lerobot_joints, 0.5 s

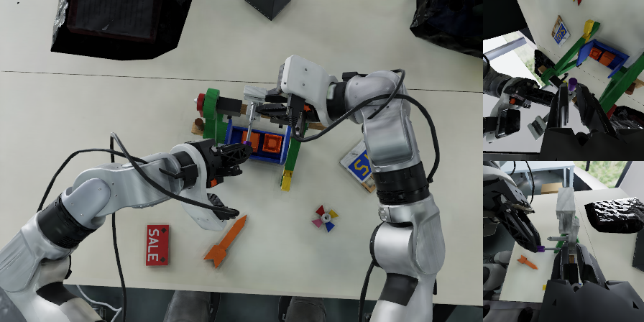R joints -90 -32 38 46 30 30 76, 380 14 220, 7 87 -49, 100 -8 0, 10. L joints -67 64 -37 -13 19 -30 -53, 311 34 198, 45 -64 -62, 5 71 -70, 11. Camera 145 19 834, 24 2 -97, 10 -100 0
{"right_j1.pos": -89.9, "right_j2.pos": -31.6, "right_j3.pos": 37.7, "right_j4.pos": 45.8, "right_j5.pos": 29.8, "right_j6.pos": 29.9, "right_j7.pos": 76.1, "right_grip.pos": 12, "left_j1.pos": -67.2, "left_j2.pos": 64.2, "left_j3.pos": -37.4, "left_j4.pos": -12.5, "left_j5.pos": 19.4, "left_j6.pos": -29.5, "left_j7.pos": -52.8, "left_grip.pos": 14}

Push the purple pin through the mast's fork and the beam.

{"right_j1.pos": -89.7, "right_j2.pos": -31.6, "right_j3.pos": 38.1, "right_j4.pos": 45.6, "right_j5.pos": 29.7, "right_j6.pos": 30.7, "right_j7.pos": 75.9, "right_grip.pos": 0, "left_j1.pos": -67.0, "left_j2.pos": 63.5, "left_j3.pos": -37.5, "left_j4.pos": -11.9, "left_j5.pos": 19.2, "left_j6.pos": -29.4, "left_j7.pos": -52.2, "left_grip.pos": 0}
